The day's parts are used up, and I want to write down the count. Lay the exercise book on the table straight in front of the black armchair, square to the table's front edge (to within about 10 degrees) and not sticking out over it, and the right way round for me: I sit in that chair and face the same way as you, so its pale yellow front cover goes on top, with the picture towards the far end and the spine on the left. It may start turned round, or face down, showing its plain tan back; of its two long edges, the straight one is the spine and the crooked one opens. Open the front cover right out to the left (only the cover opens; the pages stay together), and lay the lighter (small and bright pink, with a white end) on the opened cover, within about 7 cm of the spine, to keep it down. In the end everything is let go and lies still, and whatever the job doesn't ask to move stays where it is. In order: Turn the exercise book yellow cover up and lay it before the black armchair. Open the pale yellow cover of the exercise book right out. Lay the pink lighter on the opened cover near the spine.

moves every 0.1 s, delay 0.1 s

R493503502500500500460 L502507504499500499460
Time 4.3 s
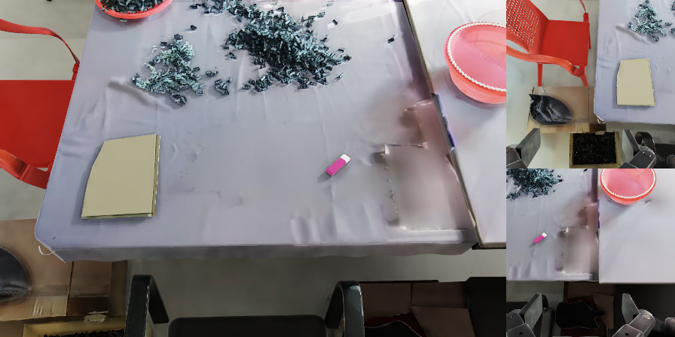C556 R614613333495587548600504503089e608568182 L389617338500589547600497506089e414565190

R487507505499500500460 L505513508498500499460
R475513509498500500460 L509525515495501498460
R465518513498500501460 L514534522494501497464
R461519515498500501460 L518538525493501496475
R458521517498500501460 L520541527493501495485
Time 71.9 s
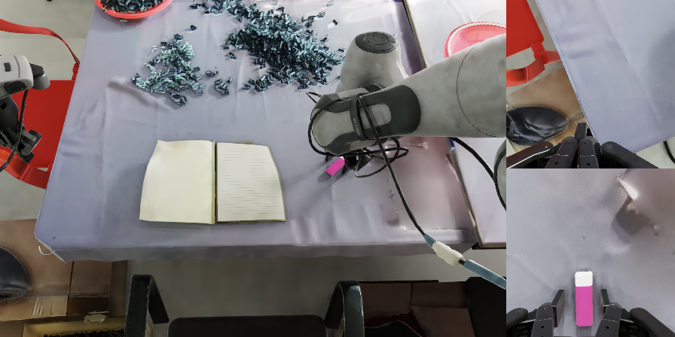C556 R553712400499600501569501427044e582574308 L395685383506600499593494463001e399548288

R501499498
R501499498
R501499498
R501499498
R500499498
R500499498
R500499498499500500460
R500499498499500500460
R500499498499500500460
R500499499499500500469
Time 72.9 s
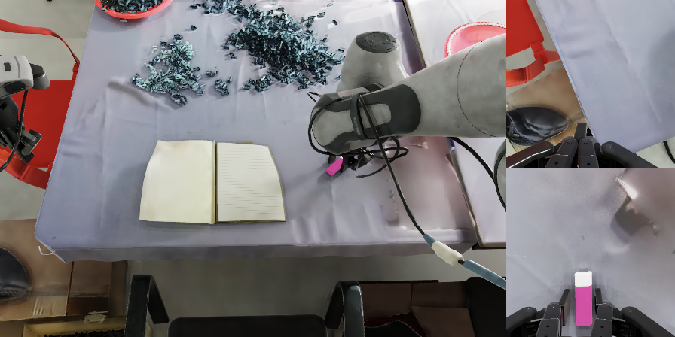C556 R553712399499600501568501427021e582574308 L395685383506600499593494463001e399548288

R500499499500500500479
R500499499500500500482
R500499499500500500482
R500499499500500500482
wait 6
R499493499
R499487499
R490473497500496500490
R481461496500493501490
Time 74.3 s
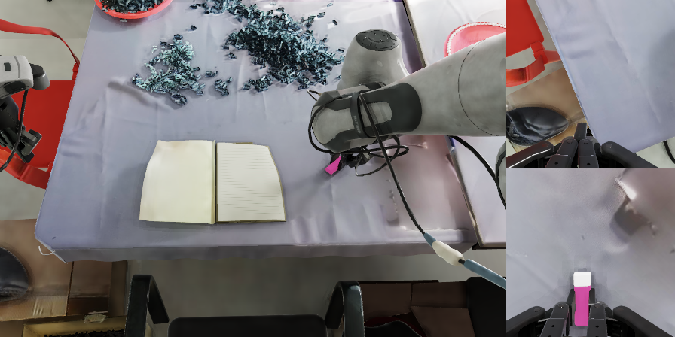C556 R552709399499600500568501427018e582573307 L395685383506600499593494463001e399548288

R469460494500489501490
R462464492501486502490
R459471492501485502490
R458484493501483502490
R458493494501482501490
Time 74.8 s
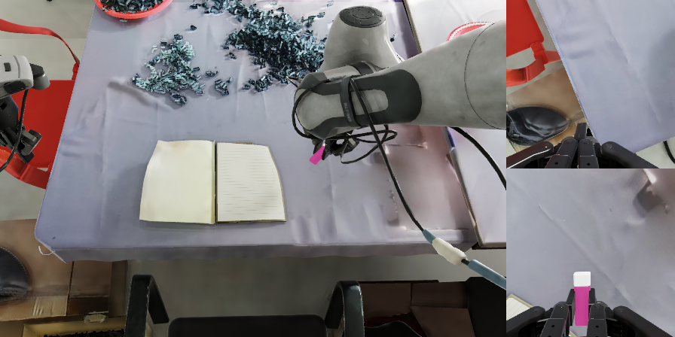C556 R538696396496600501577504437018e580568302 L395685383506600499593494463001e399548288

R457498496502481501490
R470501500502485501490
R469503502502485501490
R467505504502483501490
R460507504502481501490
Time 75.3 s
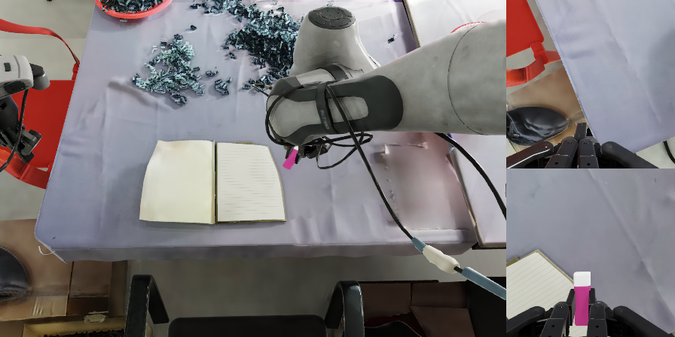C556 R524695392493600500587506452018e577568301 L395685383506600499593494463001e399548288

R467507505502485501490
R465508505502485501490
R463508505502484501490
R457507504502482501490
R466507506502485501490
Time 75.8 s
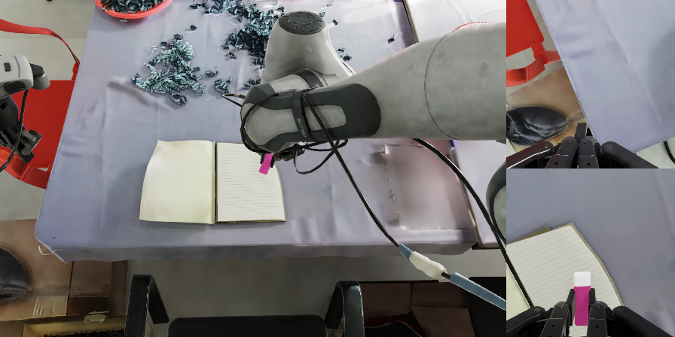C556 R509695389490600500594509468018e573571302 L395685383506600499593494463001e399548288

R464507506502485501490
R462508506503484501490
R457508505503482501490
R466508506502486501490
R464509506502486501490
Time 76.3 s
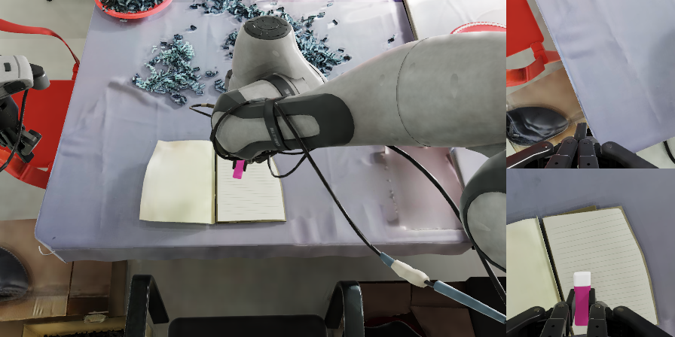C556 R495696386488599499598512485018e569576303 L395685383506600499593494463001e399548288

R462510507502485502490
R460510507503484502490
R469510508502487501490
R474514509502491500490
R479516510502493500490
